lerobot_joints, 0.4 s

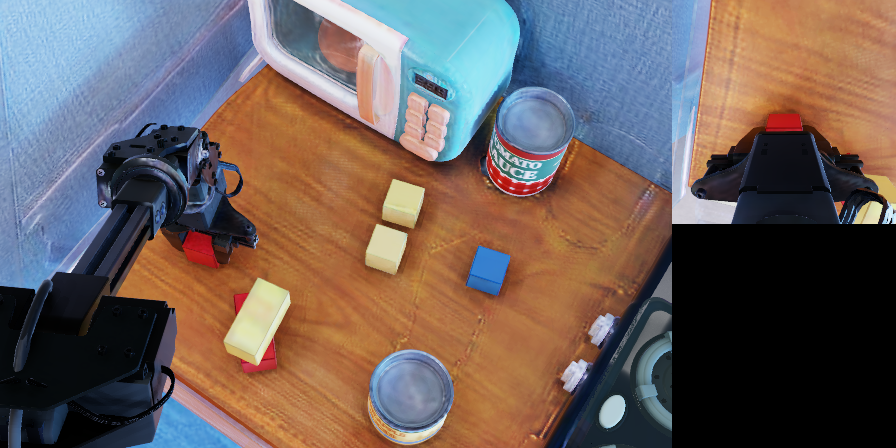R joints 32 25 14 -1 49 13, 293 185 25, 1 0 -100, 34 -94 1, 28. Camera 105 -104 781, 32 25 -91, 61 -79 0
{"j1.pos": 32.0, "j2.pos": 25.3, "j3.pos": 13.7, "j4.pos": -1.2, "j5.pos": 49.3, "j6.pos": 13.1, "grip.pos": 56}

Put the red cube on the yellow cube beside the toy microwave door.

{"j1.pos": 17.6, "j2.pos": 27.6, "j3.pos": -3.3, "j4.pos": 0.6, "j5.pos": 64.4, "j6.pos": -1.0, "grip.pos": 32}
